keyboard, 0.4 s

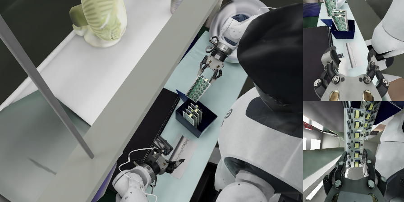R 220 935 599, -50 57 -65, 85 20 -49, 45. L 88 1005 314, 67 39 63, 70 -6 -71, 88. Camera 1187, 0 88 48, 100 0 0

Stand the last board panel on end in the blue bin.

R> d3 f5 s6 k14 e9 l17 x45
